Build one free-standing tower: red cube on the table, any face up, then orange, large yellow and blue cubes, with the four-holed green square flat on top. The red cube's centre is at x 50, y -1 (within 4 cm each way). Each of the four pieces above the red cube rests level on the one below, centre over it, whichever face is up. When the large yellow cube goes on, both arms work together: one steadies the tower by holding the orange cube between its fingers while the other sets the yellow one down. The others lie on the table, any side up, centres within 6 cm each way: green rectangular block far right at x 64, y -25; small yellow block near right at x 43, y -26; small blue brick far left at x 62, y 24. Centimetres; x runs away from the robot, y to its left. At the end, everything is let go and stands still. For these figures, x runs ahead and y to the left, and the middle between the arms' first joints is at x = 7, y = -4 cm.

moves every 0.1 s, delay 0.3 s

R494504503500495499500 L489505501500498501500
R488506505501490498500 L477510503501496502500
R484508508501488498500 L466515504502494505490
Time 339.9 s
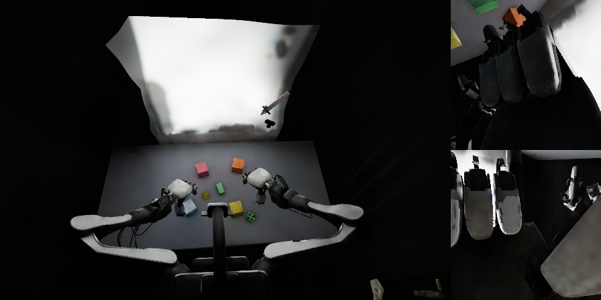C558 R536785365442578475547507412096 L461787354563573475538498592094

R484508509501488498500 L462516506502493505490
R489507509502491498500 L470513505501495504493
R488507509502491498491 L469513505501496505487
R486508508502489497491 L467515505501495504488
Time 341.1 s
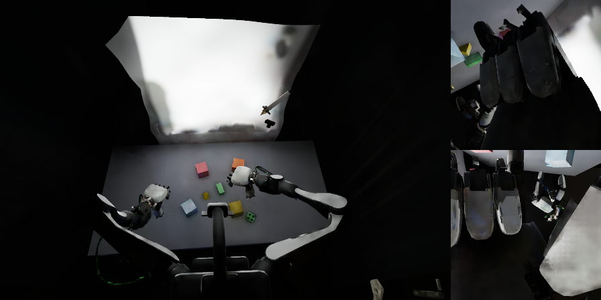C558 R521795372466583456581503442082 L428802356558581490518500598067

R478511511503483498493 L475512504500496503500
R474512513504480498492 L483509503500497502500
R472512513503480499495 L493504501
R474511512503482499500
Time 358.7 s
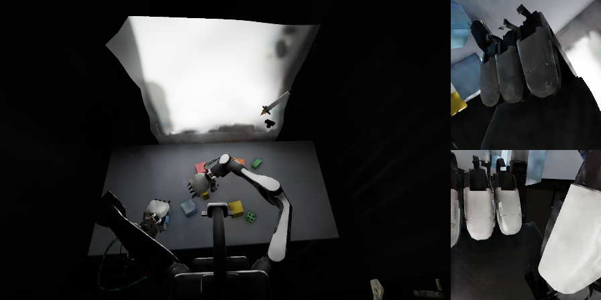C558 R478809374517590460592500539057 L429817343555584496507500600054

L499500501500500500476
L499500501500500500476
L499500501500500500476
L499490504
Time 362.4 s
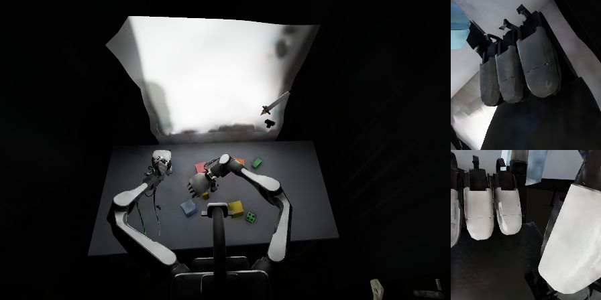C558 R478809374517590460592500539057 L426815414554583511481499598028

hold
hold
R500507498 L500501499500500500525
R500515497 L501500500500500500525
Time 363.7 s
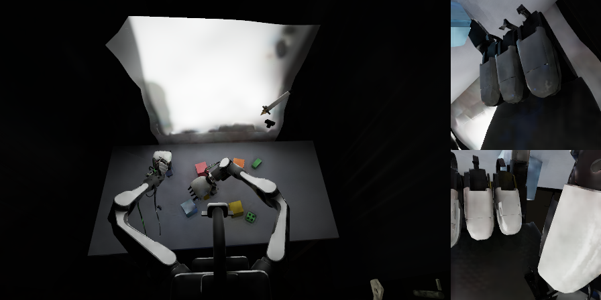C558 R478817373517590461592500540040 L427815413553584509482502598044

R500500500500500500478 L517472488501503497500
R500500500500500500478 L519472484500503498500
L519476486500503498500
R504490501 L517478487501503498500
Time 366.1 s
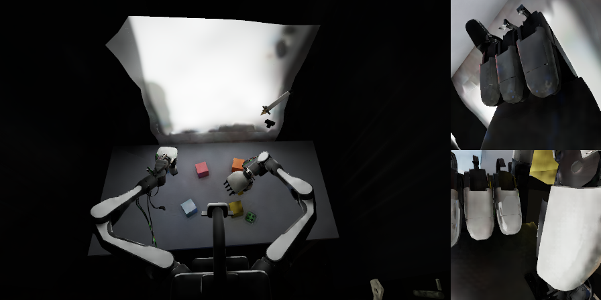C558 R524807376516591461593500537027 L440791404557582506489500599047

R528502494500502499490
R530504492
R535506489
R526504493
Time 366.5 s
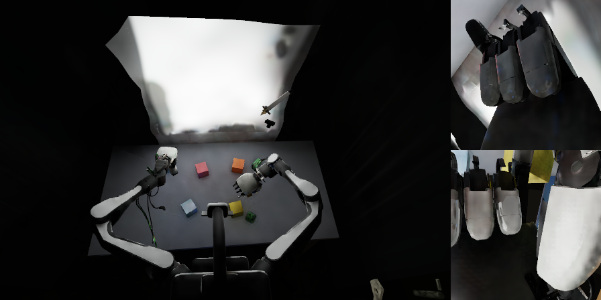C558 R535808374516591461593500537027 L440791404557582506489500599047

R519505495
R516507495
R518509494
R517507495
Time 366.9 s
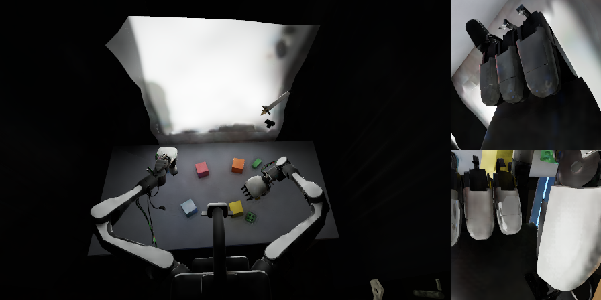C558 R545810371516591461593500537027 L440791404557582506489500599047

R512504498
R506505499
R503506500
R502507500
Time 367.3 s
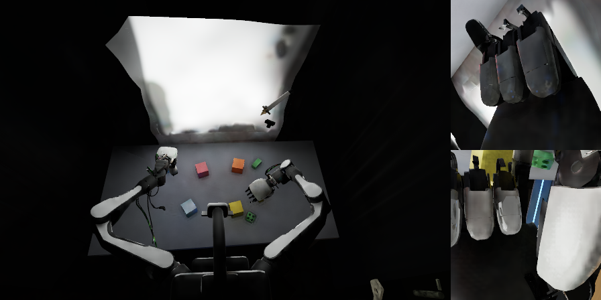C558 R550813368516590460593500537027 L440791404557582506489500599047

R500508500
R500508500
R500507500
R500504500
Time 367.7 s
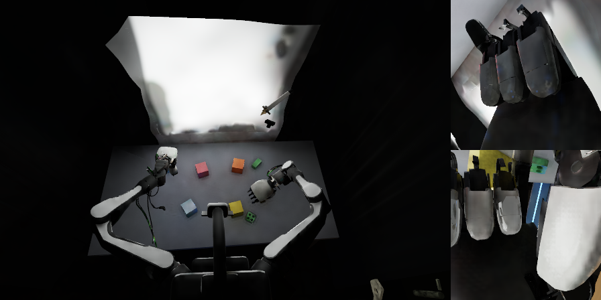C558 R552815368516591461593499536027 L440791404557582506489500599047

hold
hold
hold
R499501500500501500527 L511503501500498499507
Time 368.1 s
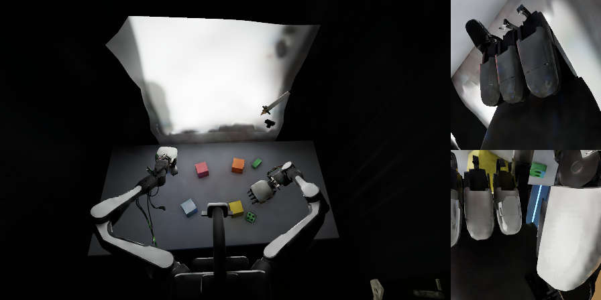C558 R552817368515591460593500536027 L440791404557582506489500599047

R499501500500501500527 L521507502500496498507
R500501500500500499520 L533510503500495496527
R499501500500500500512 L541512503500494496526
R497501500500500500508 L529509501500497498520
R498501499500500500507 L529509501500497498529
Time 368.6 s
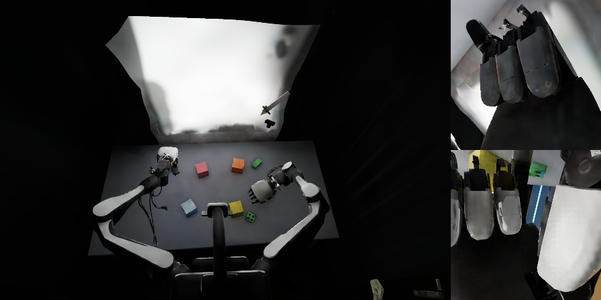C558 R553817369515591460593500536036 L443792405558581510483499599052

R497501499500500500506 L531510503501493497525
R498501499500500500505 L525509503501494498518
R498491499500500500513 L529510501500497498511
R498482499500499500513 L529509502500496497508
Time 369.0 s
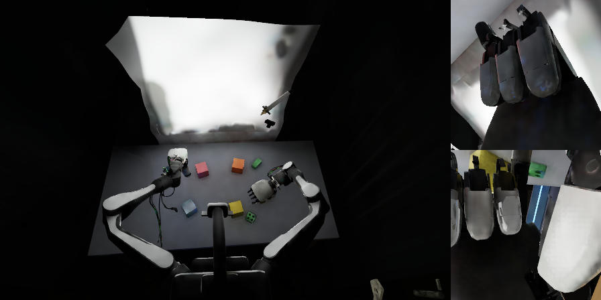C558 R553817369515590460594500535041 L454796406561578515476500597077

R498483500500499501511 L519507502500496498506
R503481506 L509504501500499500505
R504481508500501500496 L503502500500500500505
R503481509 L498501501
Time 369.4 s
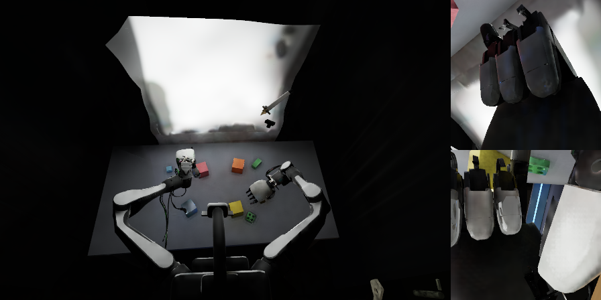C558 R551815368516590460593500536048 L465799407563576520470500595087

R503485507 L498501501
R503492508
R504496508
R504498509
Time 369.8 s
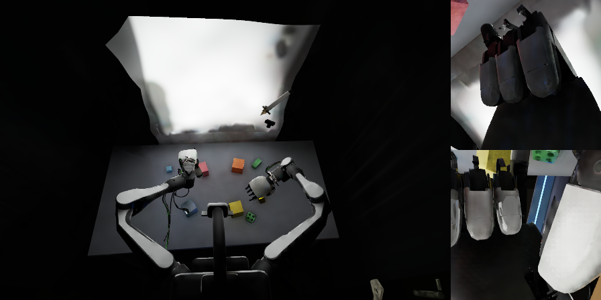C558 R549809370515590460593500536050 L467799407563575520470500595088

R501498508
R501498508
R502498508
R503498506
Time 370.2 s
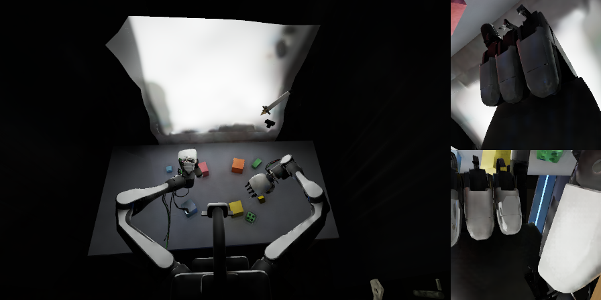C558 R549808373515591460593500536049 L466799408563575520469500595088

R504497503
R505497501
R505497501
R505497501
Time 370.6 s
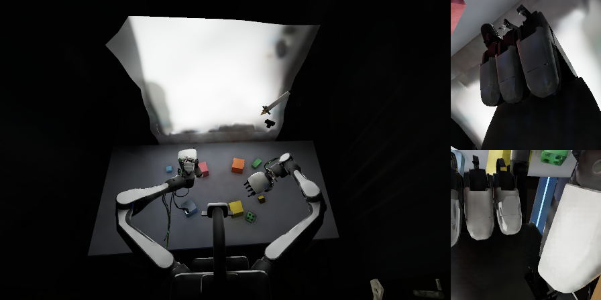C558 R548808375515591461593500536049 L466799408563575520469500595088

R505497501
R504498501
R503499501
R502499500
hold
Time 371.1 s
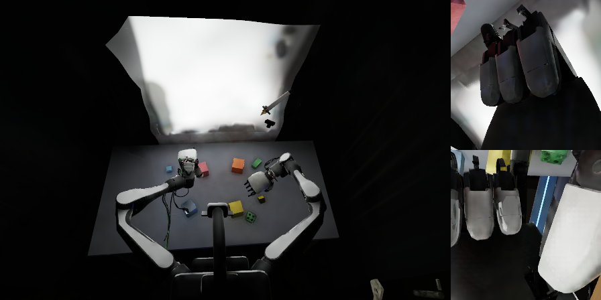C558 R548808375515591460593500536049 L466799408563575520469500595088

hold
hold
hold
hold
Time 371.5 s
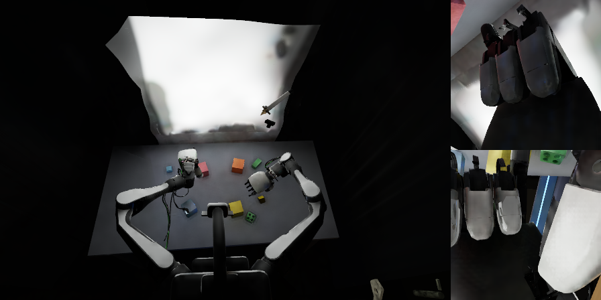C558 R549808375515591460593500536049 L466799408563575520469500595088

L506505502
L511510504
L513516504
L513520502
L509520501
L505518500
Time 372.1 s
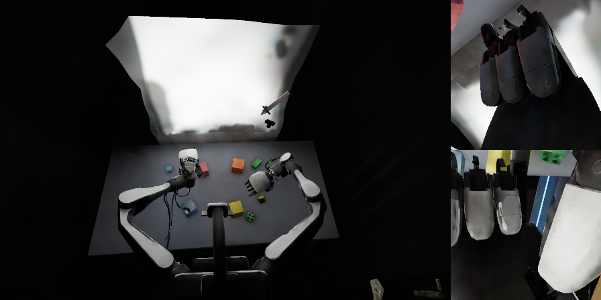C558 R549808376515591460593500536049 L468801409563575521468499595088

L503514500
L502511500
L502506500500500501460
L501503499500500500460
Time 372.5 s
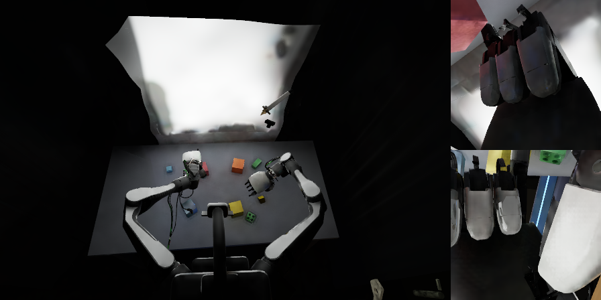C558 R549808376515591460593500536049 L471808410563575521469500595088

L501501499500501500460
L500501499499501501460
L500501499499500500460
L500501500500500500460
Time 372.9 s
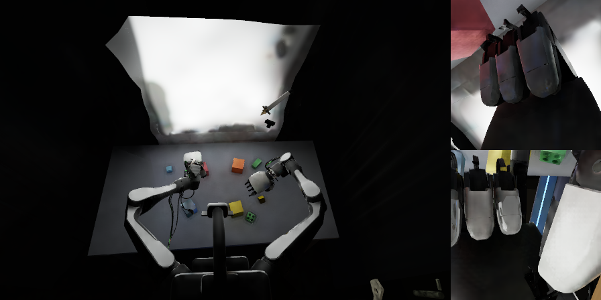C558 R549808376515591460593500536049 L472809410563575521469500595059

L500500500500500500460
L500501499500500500460
L501489497
L504478494
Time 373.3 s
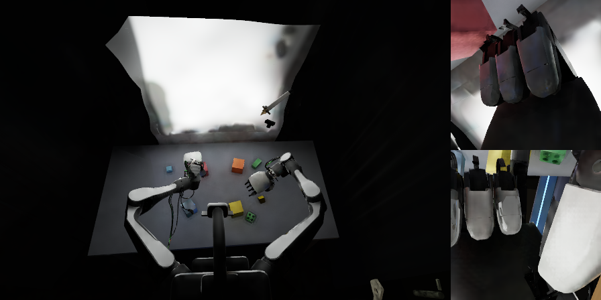C558 R549808376515591460593500536049 L471810410563575521469500595050

L512476485500499499490
L519480477
L519488475500499500490
L522494472
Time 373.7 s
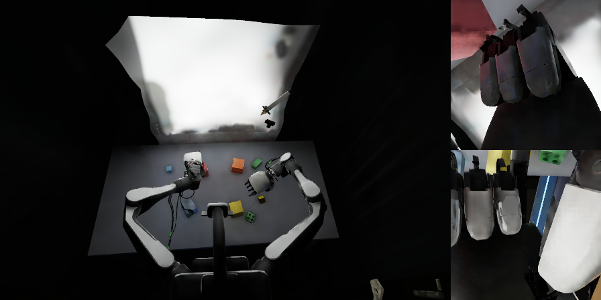C558 R549808376515591460593500536049 L472806408562576520468501595050

L523497470501499499490
L525499468
L519501475
L516506479499501500490
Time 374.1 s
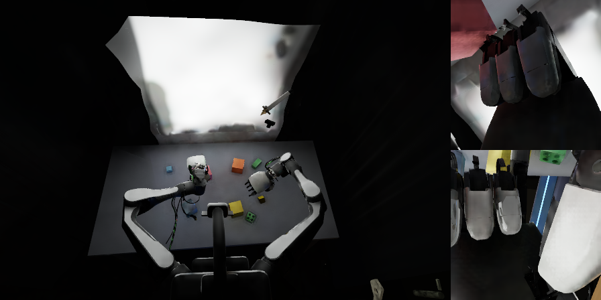C558 R549808376515591460593500536049 L478802399561576522466500594050

L514508483
L512509484500499500490
L511508485
L509505489
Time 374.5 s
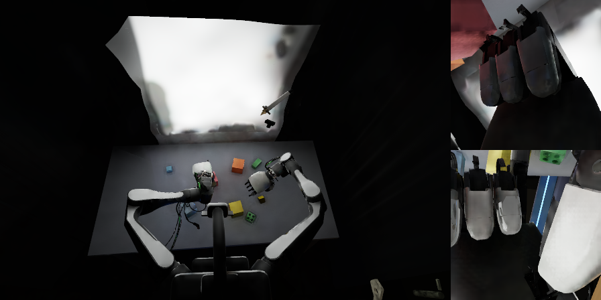C558 R549808376515591460593500536049 L485803390562575523465500594050

L505506494
L503507498
L501508499
L501507499
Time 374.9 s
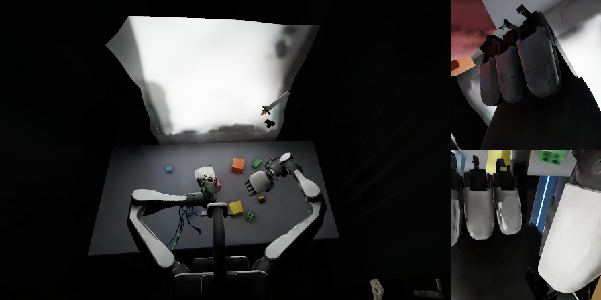C558 R549808376515591460593500536049 L488806386562575523464500593050

L501507500
L502508500
L501505500
L501502500
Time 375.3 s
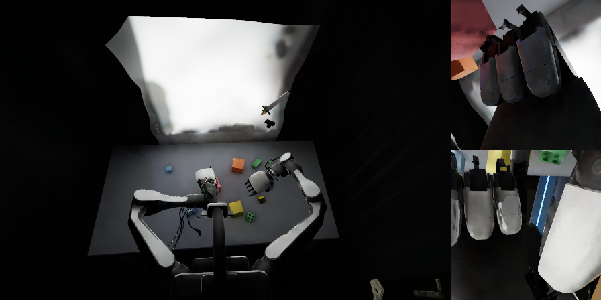C558 R549808376515591460593500536049 L489808385562575523464500593050

hold
hold
hold
hold
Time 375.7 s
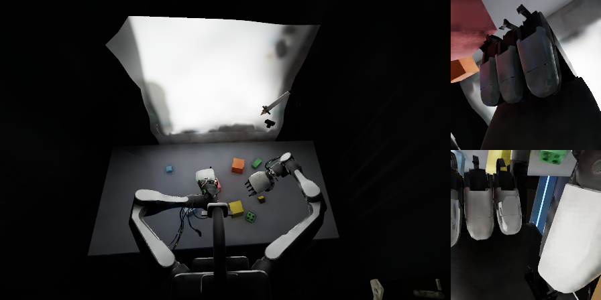C558 R549808376515591460593500536049 L489810385561575524464500593050

hold
L501501499500500500532
L501501499500500500532
L501500499500500500524
L500499500500500500515
L500499500500500500510
L499499500500500500507
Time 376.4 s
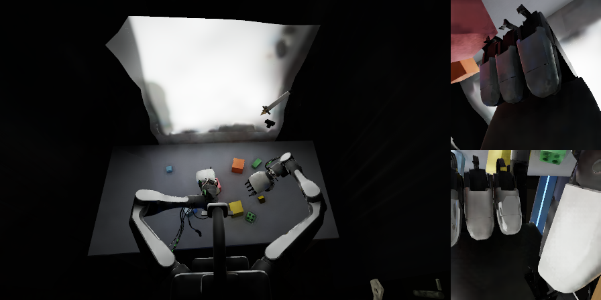C558 R549808376515591460593500536049 L489810385562575524464500593064

L500499501500500500506
L500499501500500500505
L500499500500500500505
L500486500500500500513
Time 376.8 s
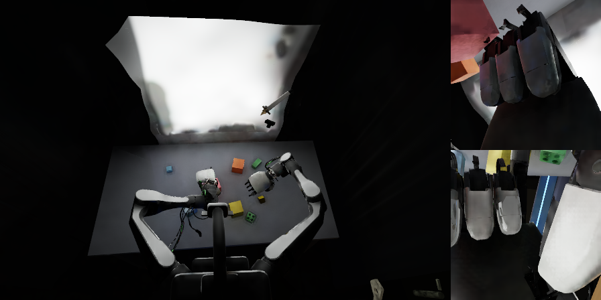C558 R549808376515591460593500536049 L489810385562575523465500594071

L500473500500499500513
L509463510502506498500
L517461518502512497500
L522474524501513496505
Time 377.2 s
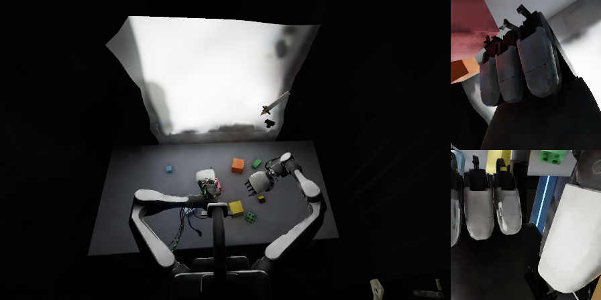C558 R549808376515591460593500536049 L489808384561576522465502593076

L525487527501512496500
L526495528501512497500
L528500526500512497510
L529501527501512497510
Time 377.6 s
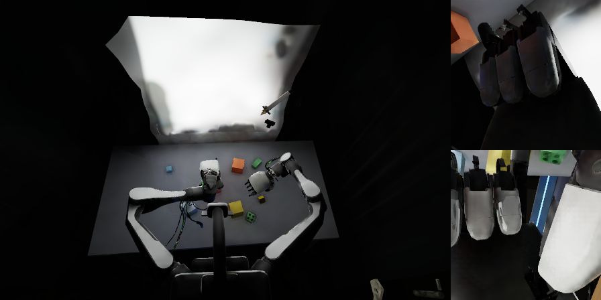C558 R549808376515591460593500536049 L496796391567573514479500598080

L529503528501512497508
L528505527500512497508
L526505525500511497507
L522504521500509498506
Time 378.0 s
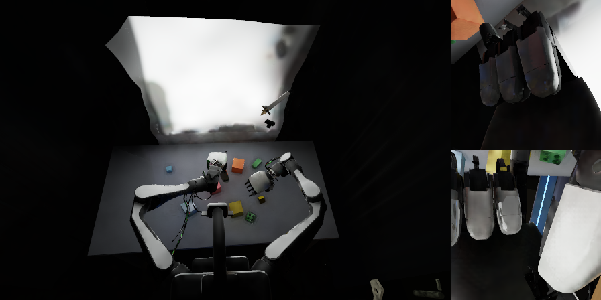C558 R549808376515591460593500536049 L506797401571571502496501600085

L518503517500507499505
L515502514500506499500
L512502511500505499500
L510501509500503498500
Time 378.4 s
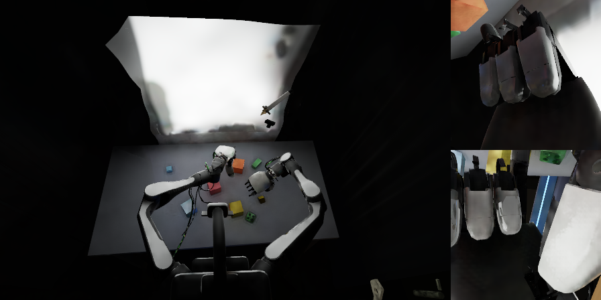C558 R549808376515591460593500536049 L515799410572569492511501599088

L508501508500503499500
L507501507
L507500506500502499500
L507500506500503499500
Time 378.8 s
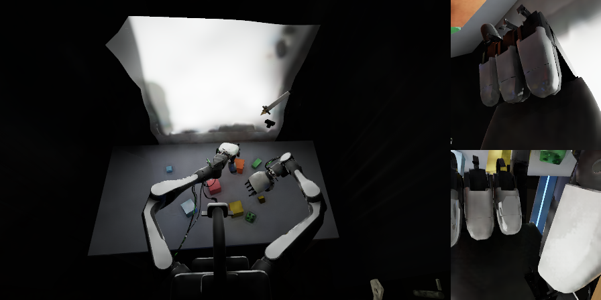C558 R549808376515591460593500536049 L519800413573568487517501598088

L506500506501503499500
L504500505
L502500503
hold
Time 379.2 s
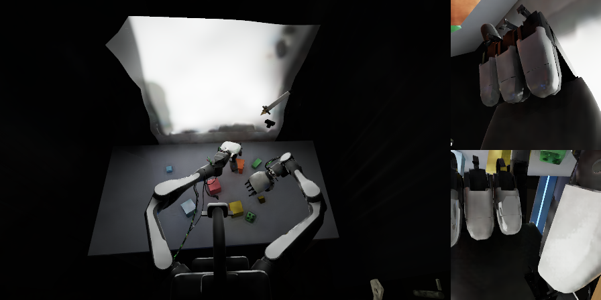C558 R549808376515591460593500536049 L521800415573567484521501598088

hold
hold
hold
L500509500
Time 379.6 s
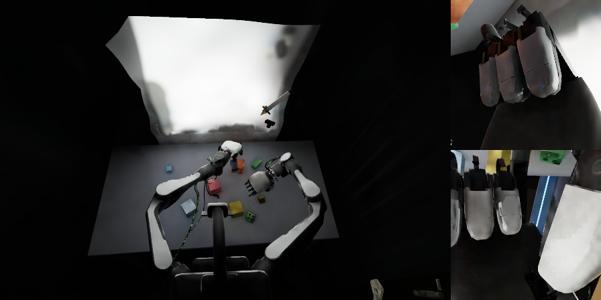C558 R549808376515591460593500536049 L522800416573567484522500598088

L500518500
L499523499
L498524498
L499518499
L499513500
L499507500499500501460
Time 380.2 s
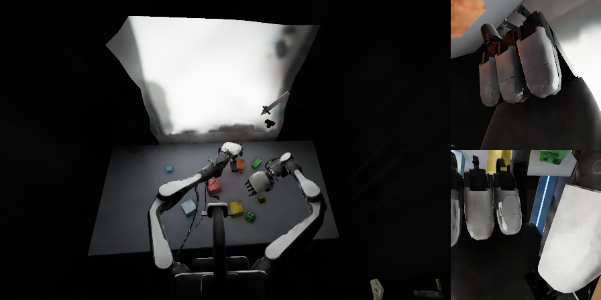C558 R549808376515591460593500536049 L522805417573566484521499598088

L500504500499500501460
L500501500500500500460
L500500500500500500460
L500500500500500500460
